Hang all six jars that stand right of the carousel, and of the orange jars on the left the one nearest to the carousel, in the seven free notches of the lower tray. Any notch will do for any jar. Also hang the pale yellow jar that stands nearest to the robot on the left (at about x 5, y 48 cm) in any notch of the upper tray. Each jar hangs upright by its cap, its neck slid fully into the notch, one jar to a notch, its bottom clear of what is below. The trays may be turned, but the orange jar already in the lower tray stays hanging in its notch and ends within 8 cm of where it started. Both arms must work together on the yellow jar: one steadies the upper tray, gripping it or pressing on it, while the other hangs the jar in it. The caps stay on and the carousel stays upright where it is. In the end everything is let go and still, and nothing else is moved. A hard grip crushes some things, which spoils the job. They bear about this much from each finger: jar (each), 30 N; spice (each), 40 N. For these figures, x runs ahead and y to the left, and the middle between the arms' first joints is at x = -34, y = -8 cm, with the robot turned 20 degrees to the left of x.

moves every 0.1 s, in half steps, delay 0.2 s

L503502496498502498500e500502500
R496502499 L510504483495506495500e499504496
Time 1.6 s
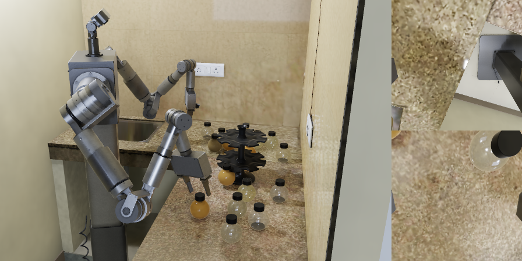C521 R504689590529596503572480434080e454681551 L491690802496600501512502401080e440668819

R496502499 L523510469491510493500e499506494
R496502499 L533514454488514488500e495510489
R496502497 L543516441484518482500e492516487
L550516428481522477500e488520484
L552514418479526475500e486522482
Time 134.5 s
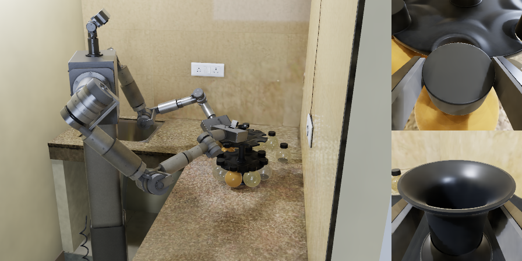C521 R557676720563517575576500436039e454685607 L541706749541553426411505455041e432682800

R500500500500500500495e507498491
R500500500500500500495e507500491
R500500500500500500506
hold
hold
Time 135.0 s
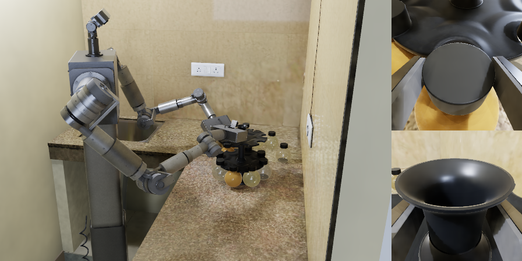C521 R556676720563518575576500436038e455685606 L541705749541553426411505455041e432682799

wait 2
R500502500
R500504500
R498506498
R498506498
R500506500
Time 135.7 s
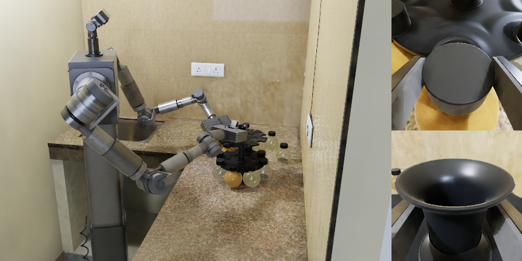C521 R556676720564517575576500435038e455685606 L541705749541553426411505455041e432682799

R500506500
R500506498
R500504498
hold
hold
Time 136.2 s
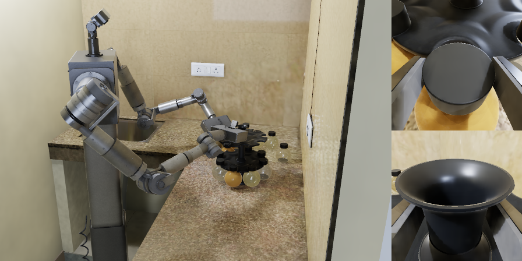C521 R556676720564516575576500436038e455685606 L541705749541553426411505455041e432682799

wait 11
L506502497
R500502500 L513502496
L508500497
L505500493
L506500487
L504500486
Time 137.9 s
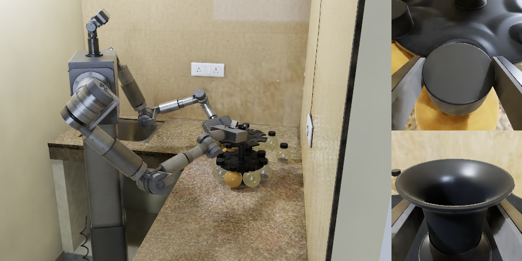C521 R556676720564517575576500436038e455685606 L543706748541553426411505454041e433681799

L504500488
L503500490
L503500490
L503500490
L503502492
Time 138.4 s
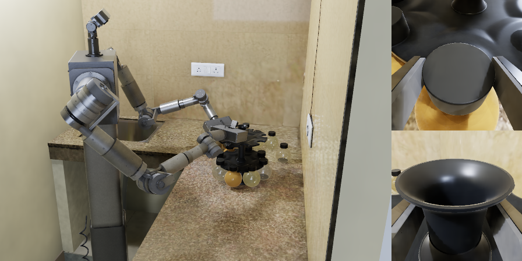C521 R556676720564517575576500436038e455685606 L544706745541553426411505454041e434681797

L503502492
L503500494
L501500496
L501502496
L503502494498500500500
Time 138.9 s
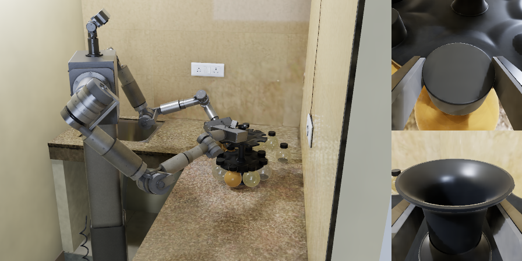C521 R556676720564517575576500436038e455685606 L545707744541553426411505454041e435681796

L503502494
Re507498491
Re507498491 L501502496496500497500
L501502496
L501504496
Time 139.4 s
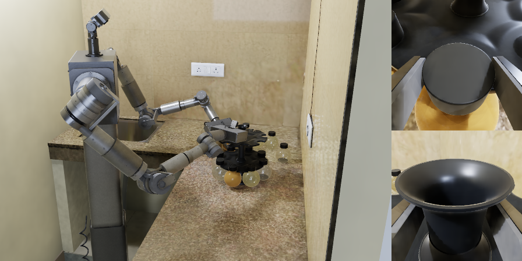C521 R556676720564517575576500436038e456685605 L546707743542552425411505454041e435681796

L501502496498500500500
L501500496
L503502496
L503500496498500500500
L501500496
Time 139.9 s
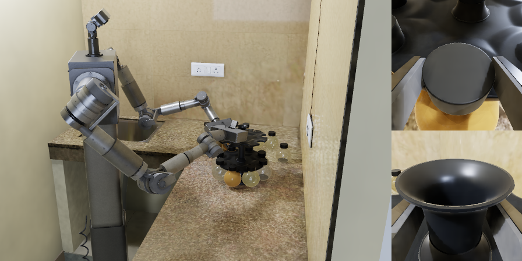C521 R556676720564517575576500436038e456685605 L546707742542550424411506454041e435681795

L501502496
hold
hold
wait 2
L500500500498502498525
L500500500498500500525
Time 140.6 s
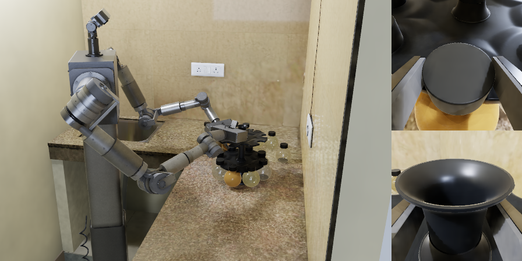C521 R556676720564517575576500436038e456685605 L547707741542549424411505454041e435681794

L500500500500500500509
hold
hold
hold
L500496500
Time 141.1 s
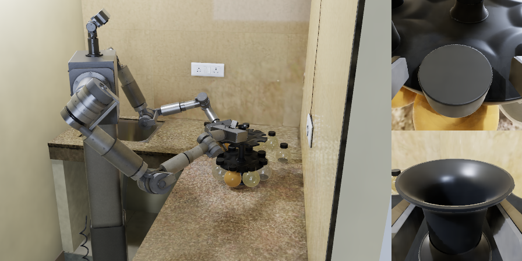C521 R556676720564517575576500436038e456685605 L546708741542549423411505454066e435681794

L500492500
L497484506
L494478511
L494480511
L494482513
L494480515
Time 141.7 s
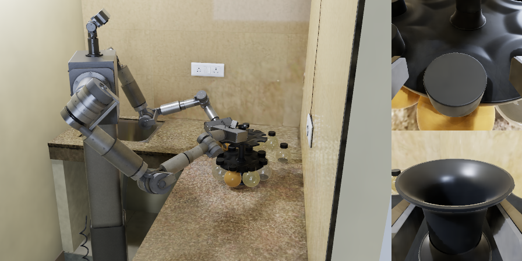C521 R556676720564517575576500436038e456685605 L546704742542548423411505455066e435681795

L492478517
L494482515
L497492508
hold
hold
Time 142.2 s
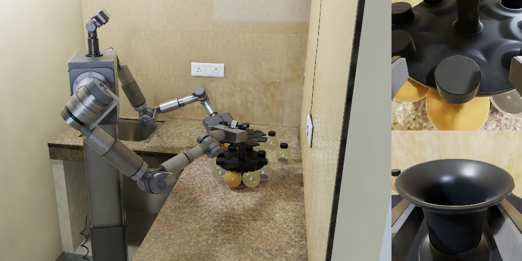C521 R556676720564517575576500436038e456685605 L544699745542548423411505454066e434681798

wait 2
L498508516502500502500e503496506
L494530558507504505500e509486525
L487548609513510510500e517470551
L477548652512512512500e522456572
L467532679509512509500e521444584
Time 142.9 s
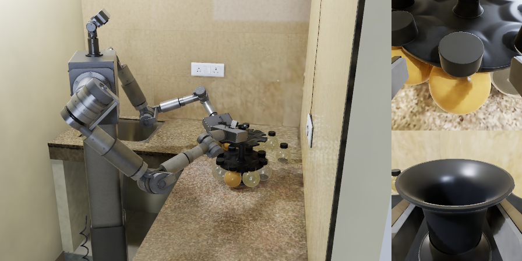C521 R556676720564517575576500436038e456685605 L542704753538552424409504458066e435679802

L454506683501512506500e518438587
L450482667494510503500e515436581
L452466641488508498500e510438572
L461458604488506496500e504450555
L477468563492502497500e501468535
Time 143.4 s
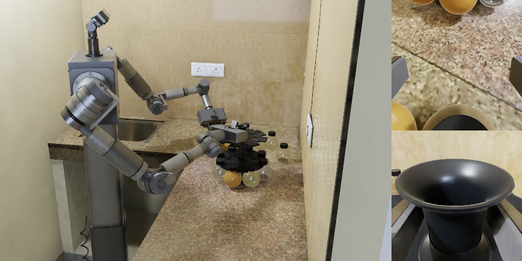C521 R556676720564517575576500436038e456685605 L531709792525556421405500470066e439666820

L494486525e500488514
L499498506
hold
hold
hold
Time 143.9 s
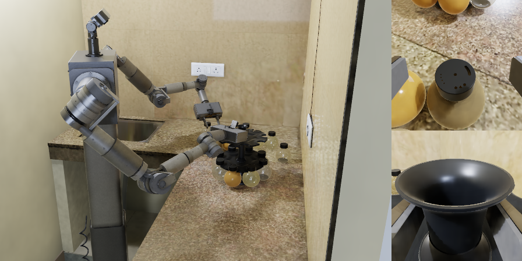C521 R556676720564517575576500436038e456685605 L525703806524551417404500472066e440659828

L506522489e505502493
L517564468e515504480
L514574460e517504476
L504534474e508502487
L499506492
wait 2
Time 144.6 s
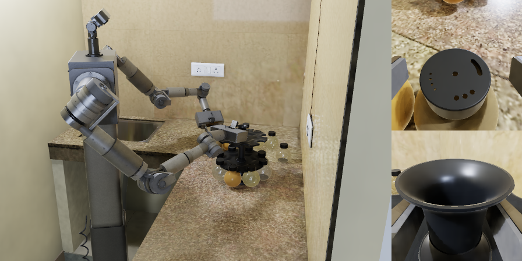C521 R556676720564517575576500436038e456685605 L527714800524550417404500473066e442660825

hold
L502502502500500500495
L501506504500500500495
L502504502500500500492
L500500500500500500492
L500500500500500500492
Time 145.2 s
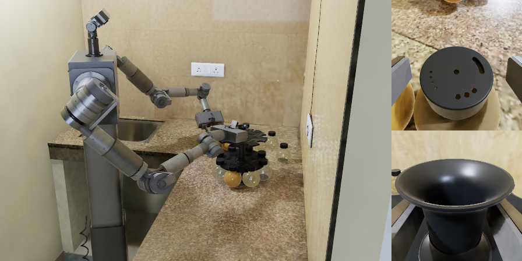C521 R556676720564517575576500436038e456685605 L528714800523550417404500473059e443659825

L500502500500500500492
L500500500500500500492
L500500500500500500492
L500500500500500500492
L500500500500500500492
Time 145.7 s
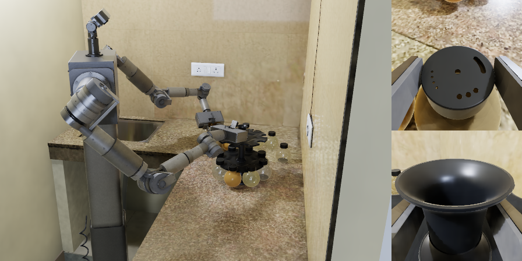C521 R556676720564517575576500436038e456685605 L528714801523550417404500473043e443659825

L500500500500500500495
L500500500500500500495
L500500500500500500506
hold
hold
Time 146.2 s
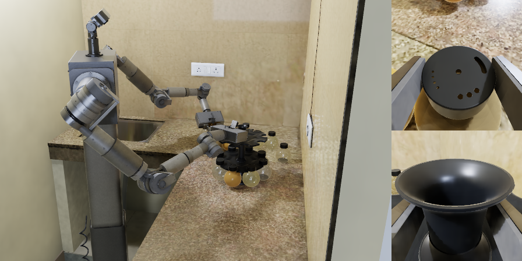C521 R556676720564517575576500436038e456685605 L528714801523550417404500473041e443659825

hold
L500488500
L500476500
L500472500
L500474500
L500484502
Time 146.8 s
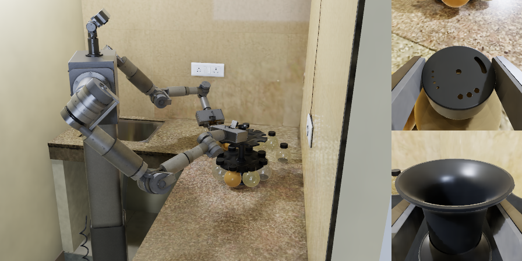C521 R556676720564517575576500436038e456685605 L528711801524551417404500473041e443659825

L500482502
L500476500
L500472500
L500472500
L500484500
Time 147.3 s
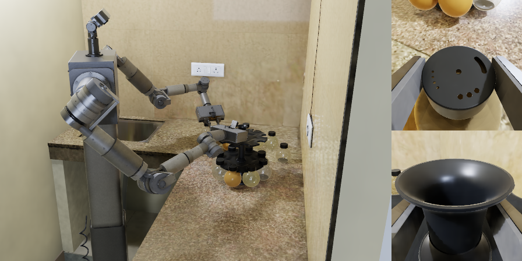C521 R556676720564517575576500436038e456685605 L528704801524551417404500473041e441660825

L500494502
hold
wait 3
L517492478498502500500e515490492
L557470425494506499500e555466469
L596438364494514497500e595430441
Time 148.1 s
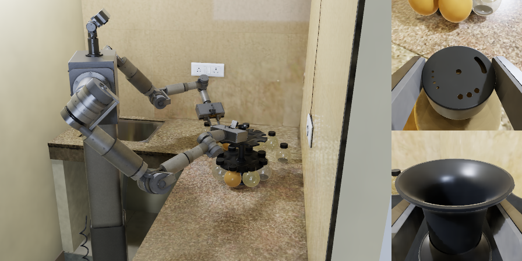C521 R556676720564517575576500436038e456685605 L528702800524550417404500473041e443659824

L612406320497520495500e618394420
L603392312501522496500e613374413
L575402343507520495500e588378421
L542428399507512495500e550420446
L516466458502506498500e517470476
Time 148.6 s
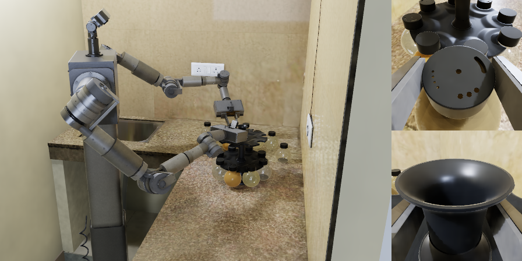C521 R556676720564517575576500436038e456685605 L551684764513548413401501486041e464640810

L501494490
Le496510499
Le496514499
Le496514499
Le496514499
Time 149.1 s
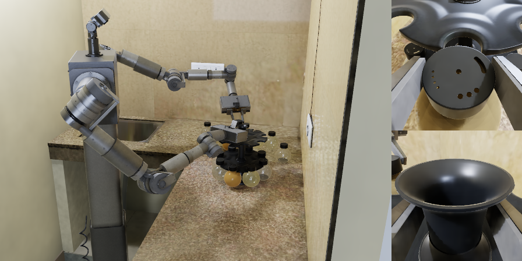C521 R556676720564517575576500436038e456685605 L555678754510550414401502490041e470629804

L500500498e494516501
L501500496e494518499
L499502494e494522499
L501500494e494522499
L499500494e494518499
L499500494e494520499
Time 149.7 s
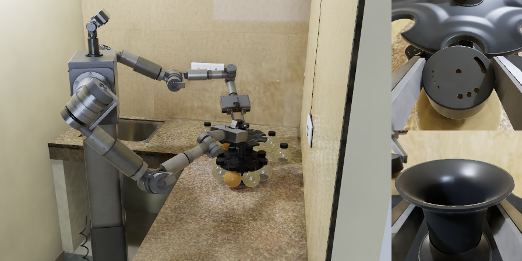C521 R556676720564517575576500436038e456685605 L555677754510550414401502490041e470630803

hold
L500500498
L501500496
L501500494e496514501
L501500494e496514501
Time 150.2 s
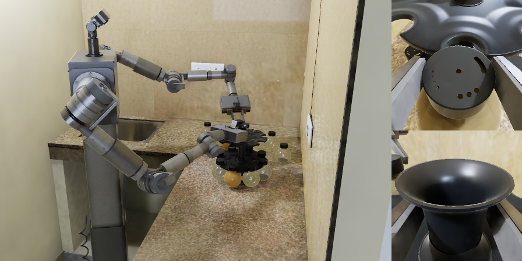C521 R556676720564517575576500436038e456685605 L555677753510550414401503490041e469632803

L501500496e496514499
L501500494e496516499
L499500494e494516499
Le494514501
hold
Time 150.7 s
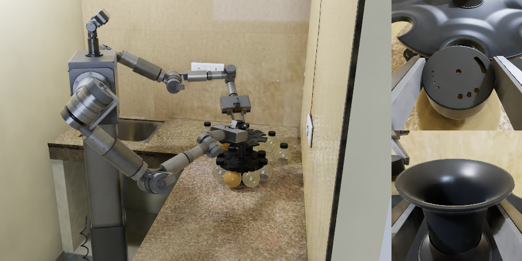C521 R556676720564517575576500436038e456685605 L555677752510550414401502490041e469632803

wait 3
L501502494
L500502488
L498502484e493524495
L498502484e493522495
L500500488
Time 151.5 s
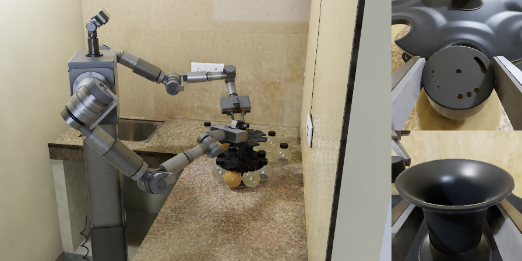C521 R556676720564517575576500436038e456685605 L555677750510550414401502490041e469634803

L499500490
L500500488
L499502490
L499502490
L501500490
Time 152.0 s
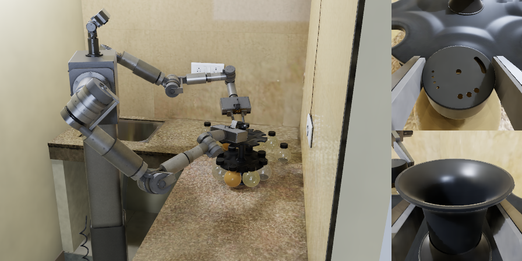C521 R556676720564517575576500436038e456685605 L555678747510551414401502490041e468637801

L499500492
L499500494
L501502494
L501502494498500500500
L499502494
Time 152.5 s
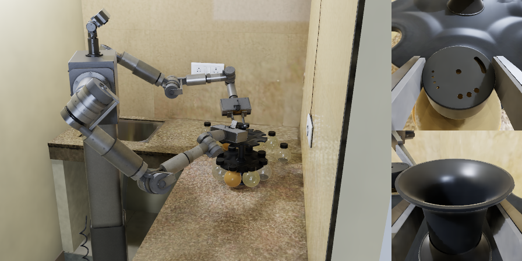C521 R556676720564517575576500435038e456685605 L555679745510551415401502490041e468638800

L499502496496500499500
L501500496
L501500496
L501502496498500500500
L501502496
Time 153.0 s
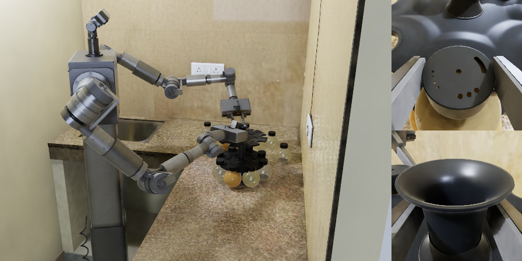C521 R556676720564517575576500436038e456685605 L554679744510549413401502490041e468639800

L501502496498500500500
L501500496
L501500496498500500500
L501500494
L499500494
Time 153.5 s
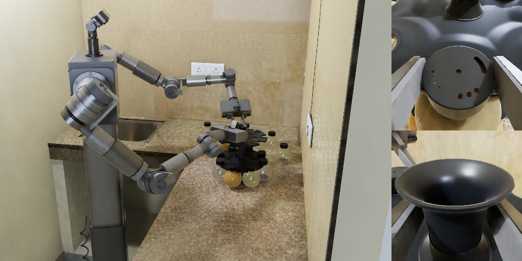C521 R556676720564517575576500436038e456685605 L555679743510547413401503490041e468639799

L499500496498500500500
hold
hold
hold
hold
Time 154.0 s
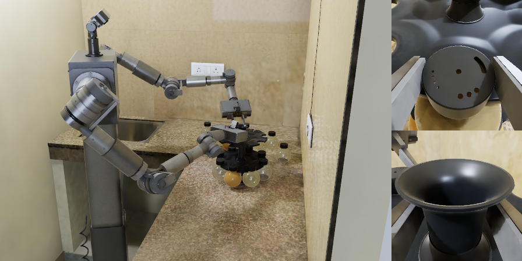C521 R556676720564517575576500435038e456685605 L555679742510547412401503490041e468639799

L500500500500500500525
L500500500500500500525
L500500500500500500509
hold
hold
hold
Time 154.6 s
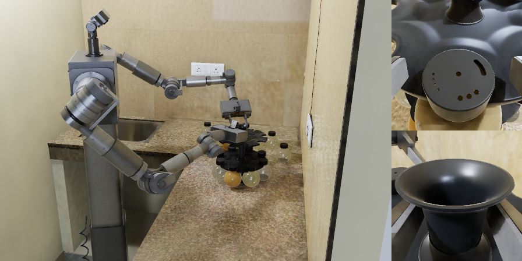C521 R556676720564517575576500435038e456685605 L555679742510546412401503490066e468639799

L500496500
L500492500
L499484506
L499478510
L500476512
L500476514
L500482512
L500482514
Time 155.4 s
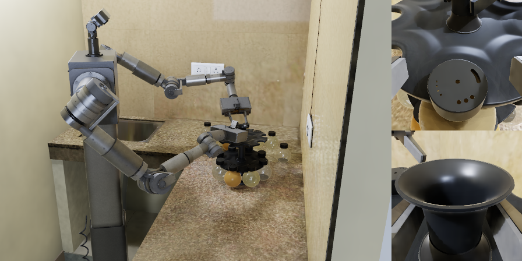C521 R556676720564517575576500435038e456685605 L554675743510546412401502490066e468639800

L498480518
L499478520
L499478520
L499476520
L499478518
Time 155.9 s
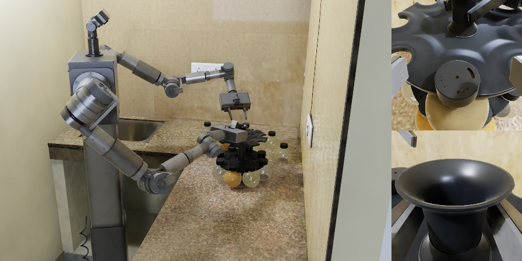C521 R556676720564517575576500435038e456685605 L554670747510546412401502490066e467638802

L500488512
L501496504
hold
hold
hold
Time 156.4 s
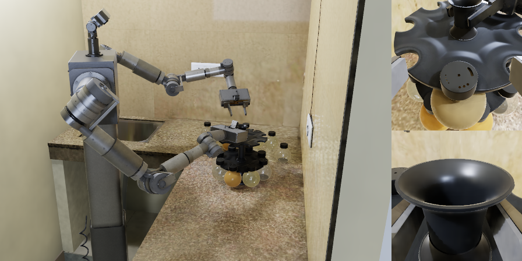C521 R556676720564517575576500435038e456685605 L554666750511546412401502489066e467636804

hold
R500502500500500500528
R500500500500500500528
R500498500500500498512
hold
hold
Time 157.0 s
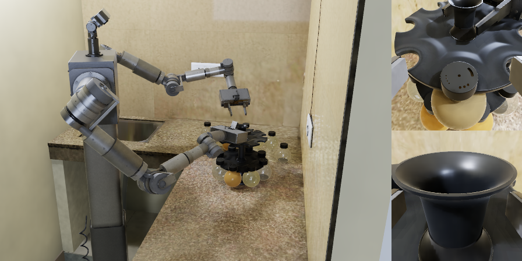C521 R556677720564517575576500435066e456685605 L554666750511546412401502489066e467636804

hold
R500494500
R500488500
R500490500
R500496500
hold
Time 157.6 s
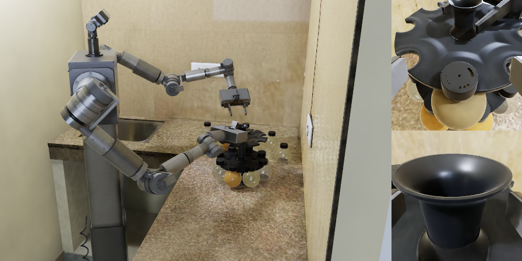C521 R557676719564517575576500435066e456685604 L554666750511546412401503489066e467636804

hold
R491494493e492504497
R470482470e476518481
R450472440502500502500e459530460
R438470421e449534448
R442474421498502500500e448530450
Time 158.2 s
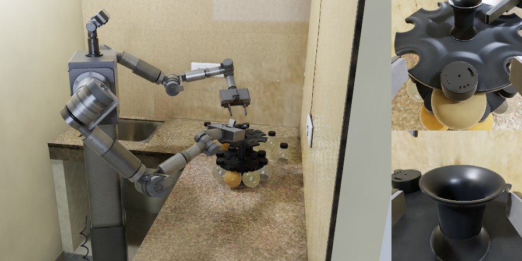C521 R552673716563517576577501436066e453687602 L554666750511546412401503489066e467636804

R461486444e464518467
R485496476e484508484
R499502494
R500500500
hold
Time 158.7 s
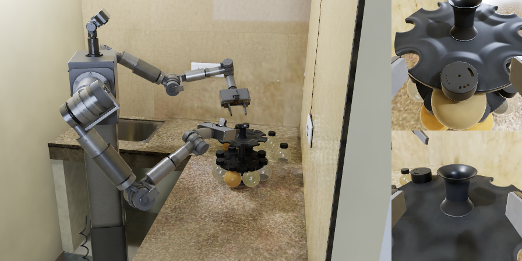C521 R542668703564518575576500435066e444692594 L554666750511546412401503489066e467636804

hold
hold
hold
hold
hold
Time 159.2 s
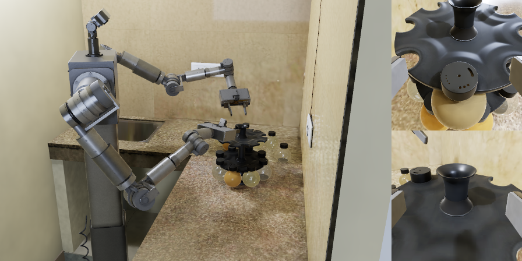C521 R542668702564518575576500435066e445692594 L554666750511546412401503489066e467636804

hold
hold
hold
hold
hold
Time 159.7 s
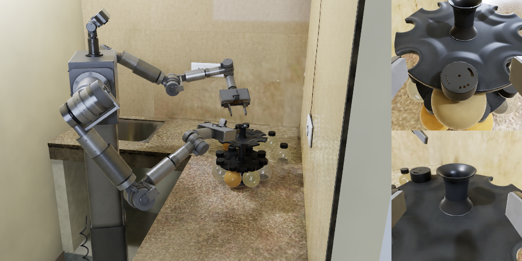C521 R542668702564518575576500435066e445692594 L554666750511546412401503489066e467636804

hold
hold
hold
hold
hold
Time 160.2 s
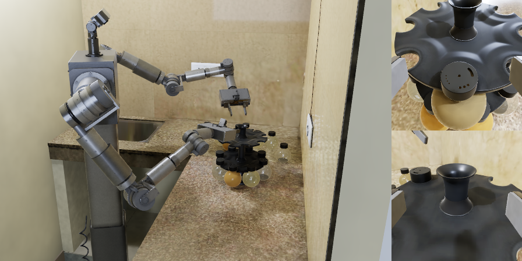C521 R542668702564518575576500435066e445692594 L554666750511546412401503489066e467636804

done
